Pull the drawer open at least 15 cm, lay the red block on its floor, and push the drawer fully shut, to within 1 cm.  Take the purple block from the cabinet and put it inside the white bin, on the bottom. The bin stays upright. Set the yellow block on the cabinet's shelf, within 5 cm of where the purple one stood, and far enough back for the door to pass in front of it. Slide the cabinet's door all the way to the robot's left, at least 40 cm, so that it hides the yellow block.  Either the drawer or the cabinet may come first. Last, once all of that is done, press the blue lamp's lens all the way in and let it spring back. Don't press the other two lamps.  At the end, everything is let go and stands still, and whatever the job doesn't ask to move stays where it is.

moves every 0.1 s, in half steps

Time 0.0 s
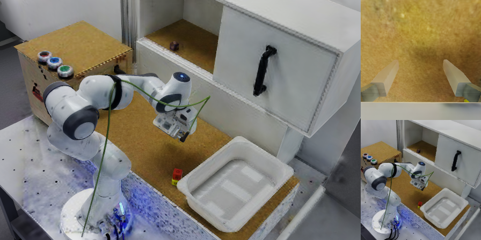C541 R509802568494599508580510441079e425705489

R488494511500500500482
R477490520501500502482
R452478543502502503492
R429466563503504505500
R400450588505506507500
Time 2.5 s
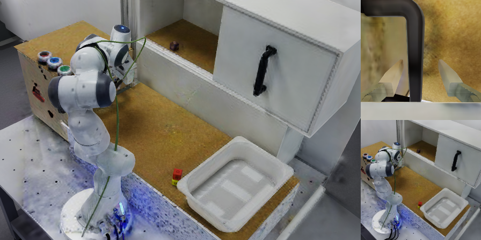C541 R436785634482597516574524437062e432700507

R481530511501504504500
R485512506502504503488
R486502505502504503488
R485498503502504503474
R485498503502504503479
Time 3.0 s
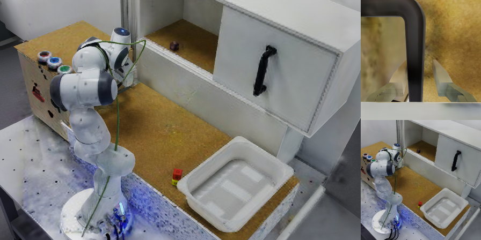C541 R436788635482597516574524437040e433699509

R487500502502504503460
R490500500502504503469
R493502497501502502476
R493502497501502502476
R493502497501502502476
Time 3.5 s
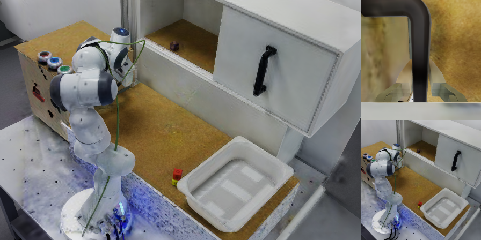C541 R435788636482597516573525436025e433700509

R493502497
R493502497
R493502497
R493502497
R493502497
R493502497
R509502484
R522502473
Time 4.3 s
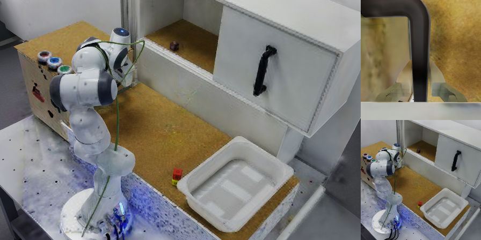C541 R435788636481597517572525435025e433700508

R552502445
R581502420
R612500394
R631500376
R641500370
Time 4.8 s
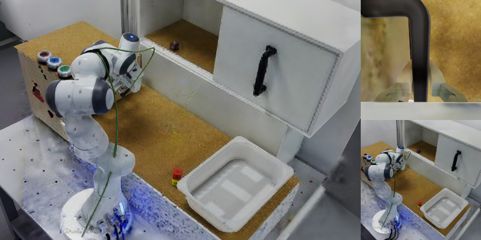C541 R447788624481596518572526435025e431701500

R643500368
R637500375
R630500382
R614500398
R603500410
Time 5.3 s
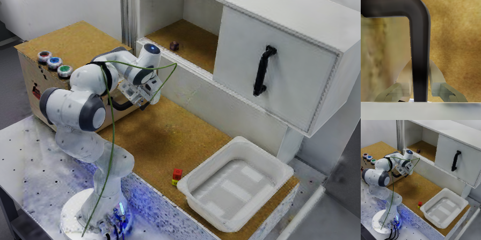C541 R468788606479596518571527436025e427704490

R585500425
R572500439
R557500452
R546500461
R536500471
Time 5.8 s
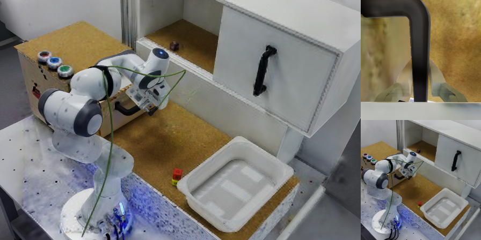C541 R475788599479596518571528436025e426705487

R531500474
R529500475
R529500475
R529500475
R529500478
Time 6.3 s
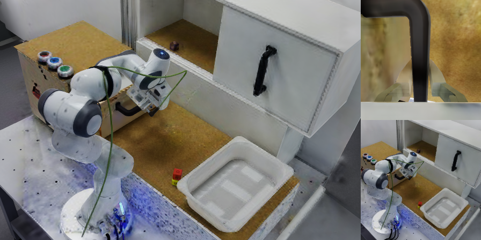C541 R477788598479596518571528436025e426706487

R524500481
R522500483
R520500484
R520500484
R512500492498498497540
R502500499498498497540
R500500500498498497512
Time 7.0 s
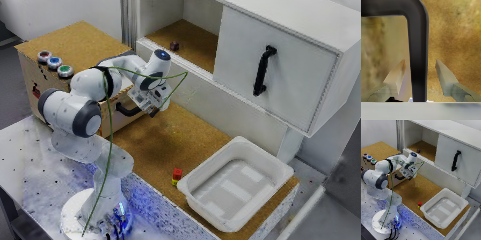C541 R477789597479596518571527435053e425706487

R501496504499498496492
R501492504499498496492
R502492506
R502492506
R502492506
R506474501497502495520
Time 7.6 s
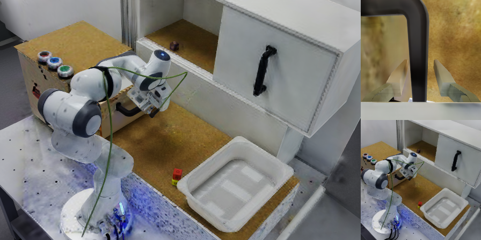C541 R477789597480596518571527435051e425706487

R509454496495506493520
R523430480492516491510
R530414462486524490500
R545432435483532490500
R555458414482534488500
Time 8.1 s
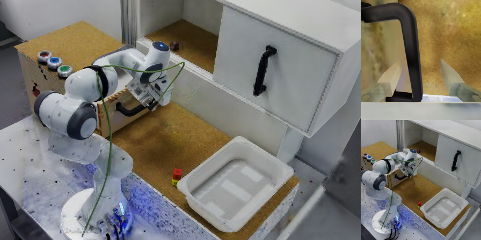C541 R482779592487598514566519427065e421707486

R570500387482538488500
R578530366481540486500
R580550355481542486500
R578558352482540488500
R570554365485538489500
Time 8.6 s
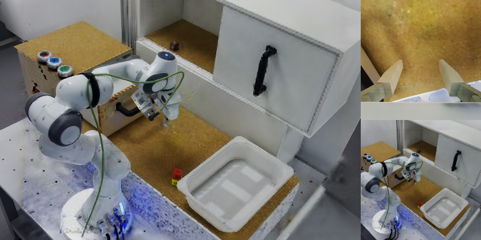C541 R498785568498600503548503412065e412711485

R566548380488534489500
R555540399490530490500
R548534414492526491500
R537526434493522493500
R530520445495518493500
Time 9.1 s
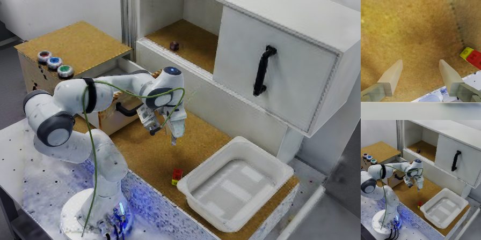C541 R508792552503600496534495406065e407713488

R520512462497514495500
R514508474498510497500
R509504484498508497500
R505502489501506497500
R504502492
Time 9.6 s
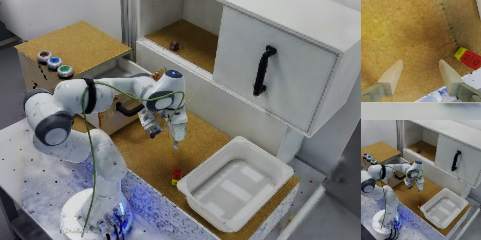C541 R510793548505600494530493405065e406713489

R503500493
R503500493
R502500492
R503500493
R501500494
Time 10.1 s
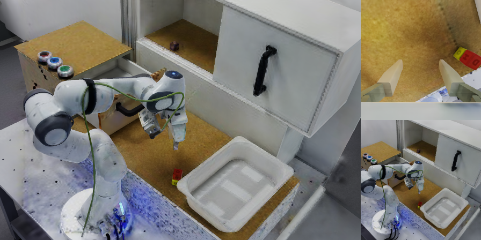C541 R511793547505600494528493404065e406713489

hold
hold
hold
hold
hold
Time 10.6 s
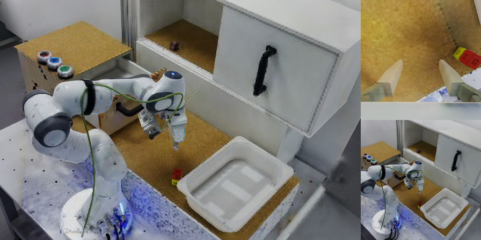C541 R510793547505600495528493404065e405713489

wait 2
R501502484500508500500
R503502466500516500500
R507502432500530500500
R507502408501542502500
R506502392503548501500
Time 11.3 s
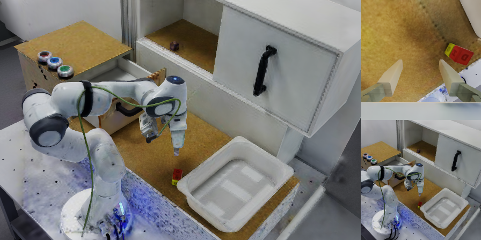C541 R513794537505600494512493401065e402714491

R503502387503552501500
R500504398501548502500
R498506412501544502500
R499514435501532502500
R499522452501524504500
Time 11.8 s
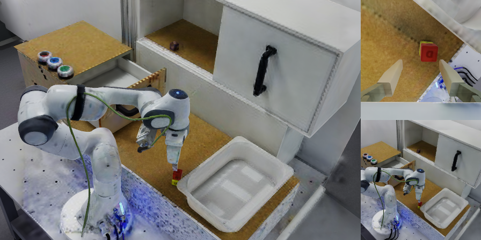C541 R514796519504600494484495401065e396717496

R502534472499514503500
R508544483501508502500
R512552492
R514556495
R514554495
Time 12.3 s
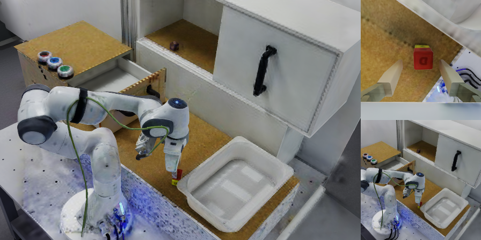C541 R515802517505600495480496402065e396717497

R515550494497500507500
R513534494497500507500
R511522495497502507500
R509512496
R508506494
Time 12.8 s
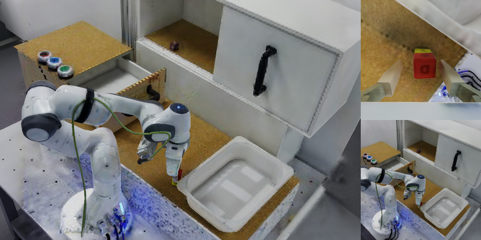C541 R516808517504600495480496402065e399714498

R507504495498500504486
R507504495498500504486
R508506497499500503479
R508504497499500503486
R508502497499500503484
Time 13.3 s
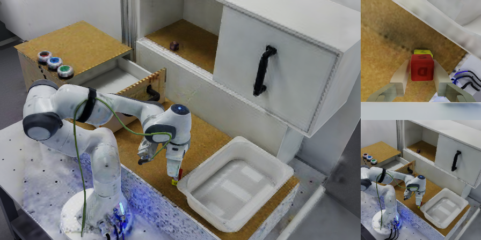C541 R516809516503600495480495402039e401713498

R506500498498500501489
R506498498500500500466e509498489
R503500498500500500466e507498488
R503500501501500502467
R501500504
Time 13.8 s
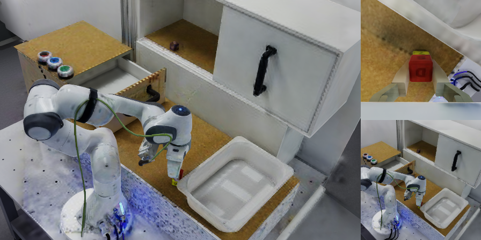C541 R517809515503600494479495402034e401713498

R500500507
R500500507
R498500508
R500500507
R499500506
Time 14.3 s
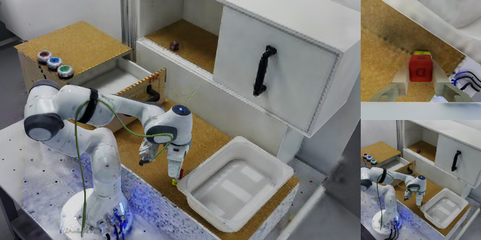C541 R517809516503600495480495402034e402712497

hold
hold
hold
hold
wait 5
R500480500
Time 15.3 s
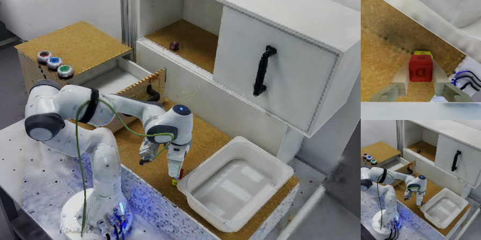C541 R517809516502600494480495402034e403712497

R501460502
R500426514
R499396530
R480386567502476496490
R463388598507452495490
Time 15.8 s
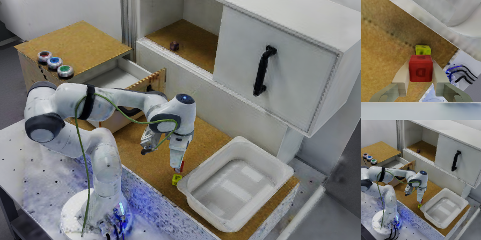C541 R516797519499600492484492402034e402713495

R443400629508432497490
R428412643512422499490
R421418651512418499490
R420422652511416502490
R421422651511416502490
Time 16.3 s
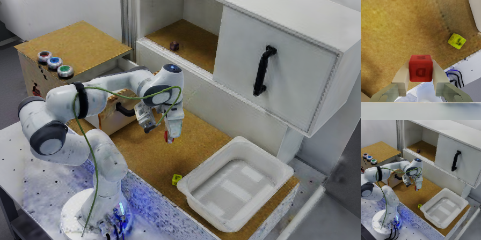C541 R505783543501600495526495403034e402717484

R423422650509416503490
R426424650509416503490
R428424653507414507490
R430426657506414508490
R433428660504414509490
